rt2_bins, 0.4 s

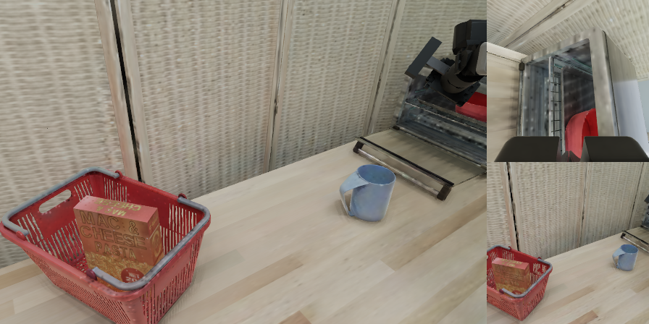R 410 -441 184, 55 -66 -51, -6 -64 77, 1. Camera 4 465 497, 72 -47 -51, -55 -84 1

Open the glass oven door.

0 137 128 154 114 115 131 203
